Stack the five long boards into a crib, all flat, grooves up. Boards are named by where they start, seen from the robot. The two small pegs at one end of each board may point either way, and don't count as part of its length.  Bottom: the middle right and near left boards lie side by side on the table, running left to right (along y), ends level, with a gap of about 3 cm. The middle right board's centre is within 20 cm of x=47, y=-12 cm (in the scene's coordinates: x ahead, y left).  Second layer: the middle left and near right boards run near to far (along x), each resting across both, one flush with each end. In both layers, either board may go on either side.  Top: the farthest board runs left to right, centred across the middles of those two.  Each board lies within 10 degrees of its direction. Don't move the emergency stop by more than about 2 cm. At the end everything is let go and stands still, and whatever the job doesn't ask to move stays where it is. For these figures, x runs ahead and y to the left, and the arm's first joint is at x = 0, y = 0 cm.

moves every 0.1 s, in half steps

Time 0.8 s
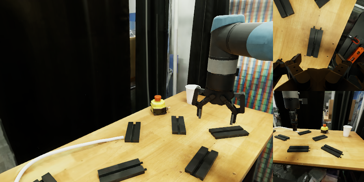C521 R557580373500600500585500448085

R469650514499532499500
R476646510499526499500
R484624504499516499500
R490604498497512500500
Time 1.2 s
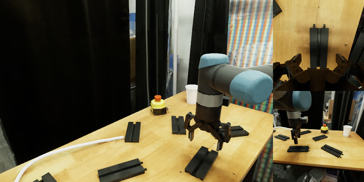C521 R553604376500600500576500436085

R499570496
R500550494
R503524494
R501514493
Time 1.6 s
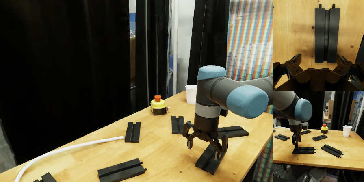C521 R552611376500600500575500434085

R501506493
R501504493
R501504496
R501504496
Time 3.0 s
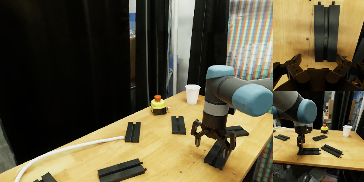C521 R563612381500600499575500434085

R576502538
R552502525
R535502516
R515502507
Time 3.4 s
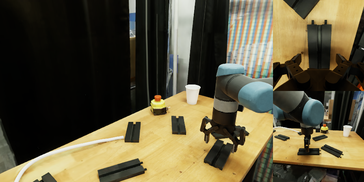C521 R572612385500600499575500434085

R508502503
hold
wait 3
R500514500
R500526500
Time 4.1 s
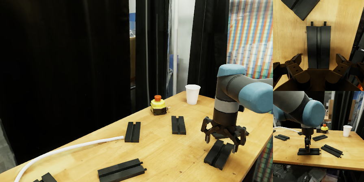C521 R572614385500600499575500434085

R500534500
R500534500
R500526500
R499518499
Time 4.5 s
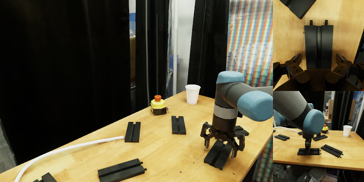C521 R572619385500600499575500434085

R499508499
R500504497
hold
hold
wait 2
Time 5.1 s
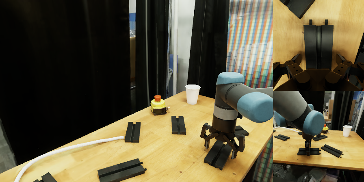C521 R572620385500600499575500434085

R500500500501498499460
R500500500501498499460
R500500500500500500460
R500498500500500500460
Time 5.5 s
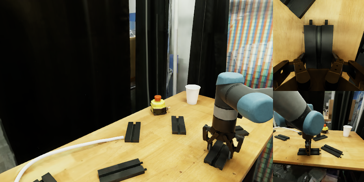C521 R573619385500600500576500435060

R499480499500500500460
R499468501501500501460
R476440510501508501460
R453426518501514501490
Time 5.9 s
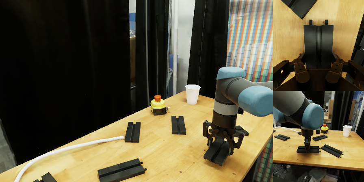C521 R571613385500600499574500433060

R409438530501528499490
R385466537501536499490
R385504537500536500490
R406520530501528501490
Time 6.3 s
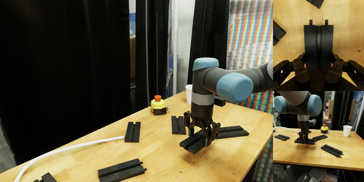C521 R552608391500600499559499419060

R446528516501516501490
R469526511503508500490
R491514506
R496506504
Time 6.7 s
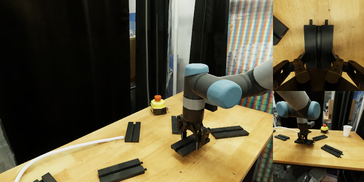C521 R547612393500600500554500416060

hold
hold
R499508501
R499518501
R499526501
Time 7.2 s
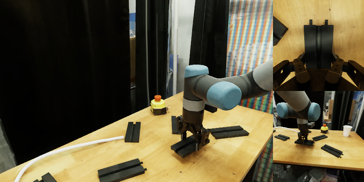C521 R547614393500600500554500416060

R499528501
R500524500
R499522499
R499514499
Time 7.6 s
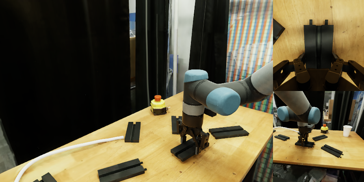C521 R547618393500600500554500416060

R499510499
R500504500
hold
hold
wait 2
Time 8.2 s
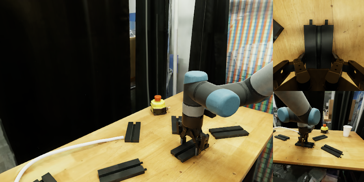C521 R547619393500600500554500416060

R500500500500500500515
R500500500500500500515
R500488500500500500515
R500474500500500500511
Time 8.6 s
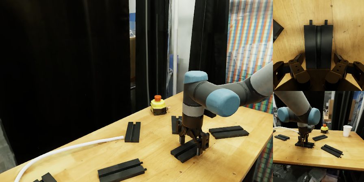C521 R547618393500600500554500416075

R498448521500488500500
R498432544500478500500
R498438586500458500510
R499456613500444500510
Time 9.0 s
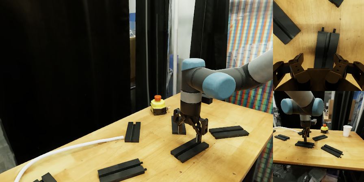C521 R546609402500600499568499427080

R497476634500434500510
R497484634500434500500
R497498629500436500500
R500506623501438501500
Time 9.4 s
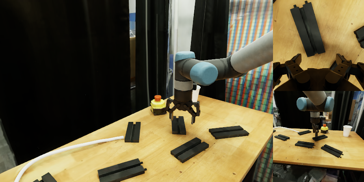C521 R546607426500600500592500461085

R500520600501450501500
R499526582500460500500
R499528548500476500500
R500524528500486500500
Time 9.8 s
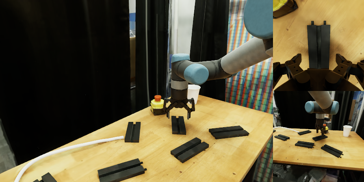C521 R545611439500600500599500483085

R503514509
R501506504
hold
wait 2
R501512501
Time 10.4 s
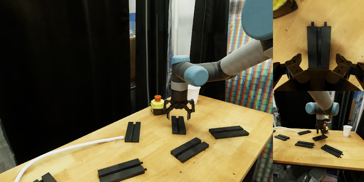C521 R545613440500600500599500484085

R501524501
R501534499
R500534497
R500528497
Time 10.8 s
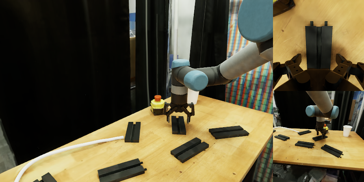C521 R546618440500600500599500484085

R501520499
R500510497
R500506497
R500504497
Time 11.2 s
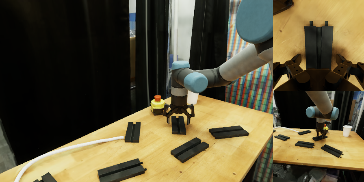C521 R546619440500600500599500484085

R500504497
R500504497
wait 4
R499500499500500500460
R499500499500500500460
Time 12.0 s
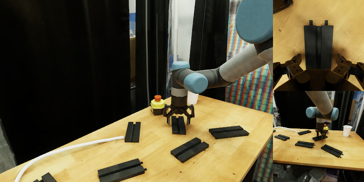C521 R546620440500600500599500484076

R500498500500500500460
R500498500500500500460
R500482500500500500460
R500466500500500500460
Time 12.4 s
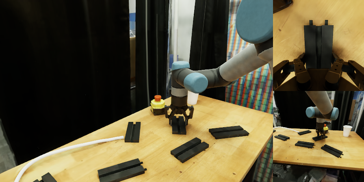C521 R546619439500600500599500484060

R492438483500516500460
R485422467500532500490
R471430439503558500490
R463454419503574500490
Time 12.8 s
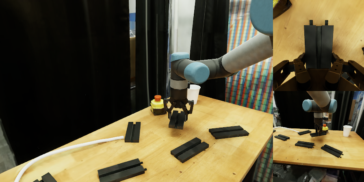C521 R543608432500600499592500461060

R457482405503582500490
R460494408500582500490
R467510423500568500490
R471520439500556500490
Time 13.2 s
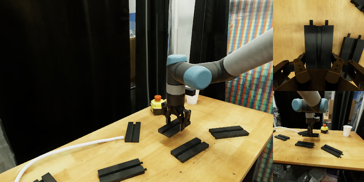C521 R536609416500600499563499423060

R482524464503532500490
R489522480503518500490
R497510494
hold
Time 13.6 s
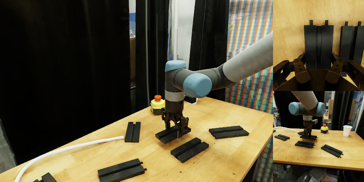C521 R534613412500600500554500416060

hold
R499496501
R499496501
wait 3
R500506500
R500516500
R500524500
R500528500
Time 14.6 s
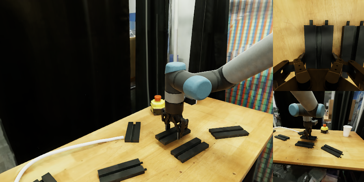C521 R534614413500600500554500416060

R500528500
R501526499
R501518499
R500514497
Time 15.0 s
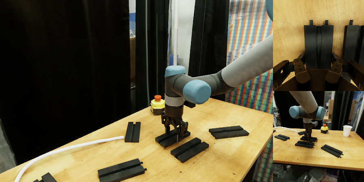C521 R534618413500600501554501416060

R501510499
R501508499
R503506497
R501506499
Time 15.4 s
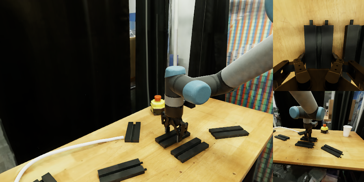C521 R534619413500600500554500416060

R501506499
hold
hold
hold
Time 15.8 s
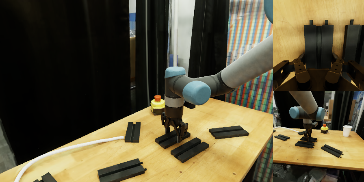C521 R534619413500600500554500416060

R500500500500500500515
R500500500500500500515
R500486500500500500515
R500472500500500500511
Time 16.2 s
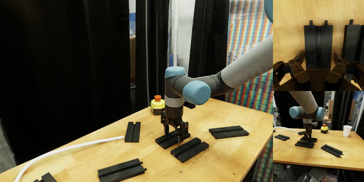C521 R534618412500600500554500416075

R479448481500502500500
R455434466500504500500
R417440435500510500510
R396456420501512501510
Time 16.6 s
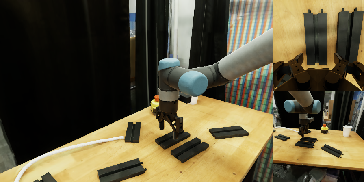C521 R527610407501600499552499415075

R381474404501514501510
R381480404501514501500
R379488405501516501500
R379492405501516501500
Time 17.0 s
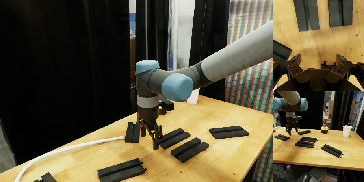C521 R504607387500600500543500410085

R382502405500514500500
R387506407500512500500
R405518423500510500500
R422522437500510500500
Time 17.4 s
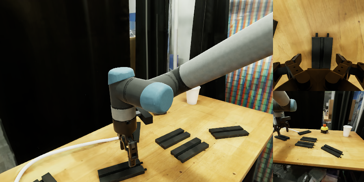C521 R485609371500600500536500407085

R451526464500506500500
R471522478
R489512494
R494504497
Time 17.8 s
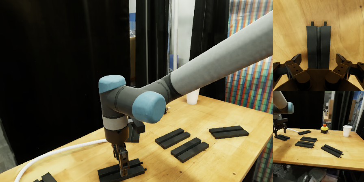C521 R480613368500600500534500406085

hold
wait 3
R501512499
R501524499
R501534499
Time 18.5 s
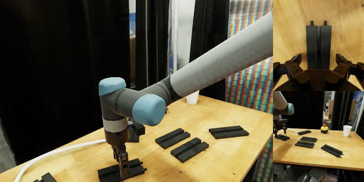C521 R480615368500600500534500406085

R500534500
R501528499
R501520499
R503510497
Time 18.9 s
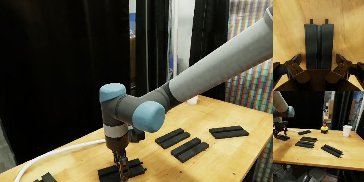C521 R479619368500600500534500406085

R503506497
R503502497
hold
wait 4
R500498500500500500460
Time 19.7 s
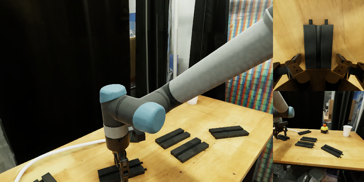C521 R480620367500600500534500406084

R500498500500500500460
R500498500500500500460
R500496500500500500460
R501478501500500500460
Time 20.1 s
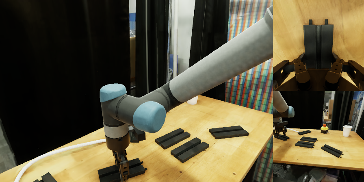C521 R480619367500600500534499406060

R500468503501500501460
R511436509501490501460
R520420514500478500490
R546418530500452500490
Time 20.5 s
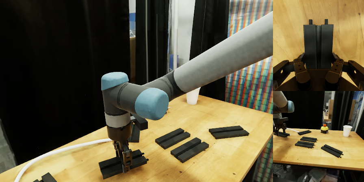C521 R483609368501600500543499409060

R565434543500434500490
R581456552501420501490
R581466552500418500490
R584480549500416500490
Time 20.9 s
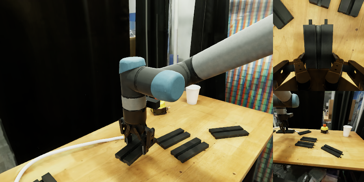C521 R496601377500600500580500440060

R584484549500416500490
R586492548500418500490
R584494549500418500490
R584502549500418500490
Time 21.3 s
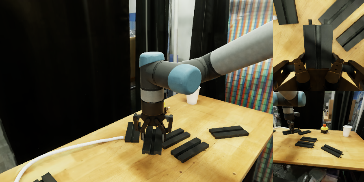C521 R511600385501600500599499489060

R584506549500418500490
R580514548500420500490
R579518546500424500490
R565526538501436501490
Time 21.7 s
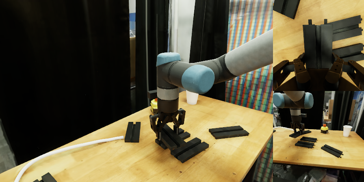C521 R526603393500600500593500538060

R555530530501450501490
R532530519500470500490
R520528512500484500490
R507518504
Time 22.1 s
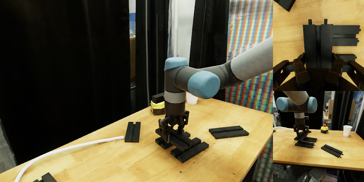C521 R531607396500600500584500554060

R504508501
hold
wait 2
R500512503
R500522503
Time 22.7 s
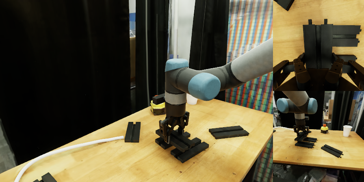C521 R531609397500600500584500555060

R500532503
R501532501
R501530501
R501526501
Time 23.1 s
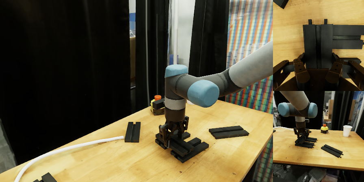C521 R531614397500600500584500555060

R500518500
R500512500
R501506499
R501504499
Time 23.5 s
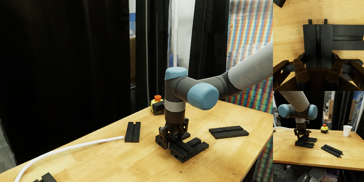C521 R531616397500600500584500555060

hold
hold
hold
R501500501499500499515
R501500501500500500515
